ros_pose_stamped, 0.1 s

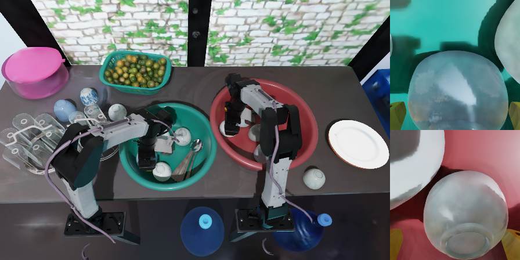R 399 -210 46, 4 11 -99, -100 9 -3, 87. L 252 140 40, -2 20 -98, -99 -12 -1, 93. Camera -130 -28 891, 50 -3 -86, -3 -100 2
right_pose: {position: {x: 0.3993, y: -0.2098, z: 0.0457}, orientation: {x: -0.673, y: 0.738, z: 0.026, w: 0.053}}
right_gripper: {position: 0.0875}
left_pose: {position: {x: 0.2521, y: 0.1403, z: 0.0401}, orientation: {x: -0.746, y: 0.658, z: 0.073, w: 0.068}}
left_gripper: {position: 0.0931}

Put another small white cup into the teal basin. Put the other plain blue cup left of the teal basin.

right_pose: {position: {x: 0.3898, y: -0.2141, z: 0.0346}, orientation: {x: -0.672, y: 0.739, z: 0.035, w: 0.037}}
right_gripper: {position: 0.0885}
left_pose: {position: {x: 0.2512, y: 0.1406, z: 0.0369}, orientation: {x: -0.749, y: 0.655, z: 0.077, w: 0.068}}
left_gripper: {position: 0.0940}
